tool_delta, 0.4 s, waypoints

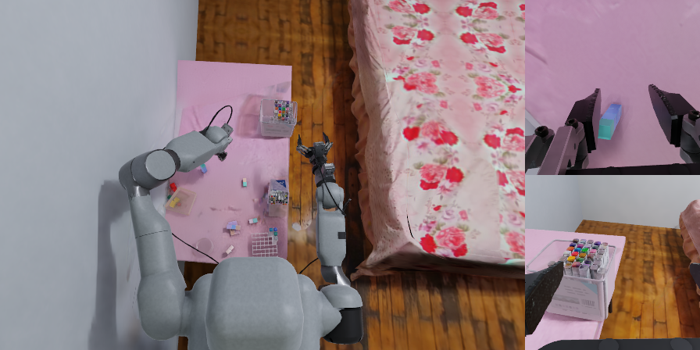R 219 1188 607, -12 25 96, 99 0 13, 100. L -184 1323 563, -12 97 19, 77 21 -61, 40. Camera 1448, 1 94 34, 100 -2 0

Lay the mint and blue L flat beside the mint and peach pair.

L440462512475493507499
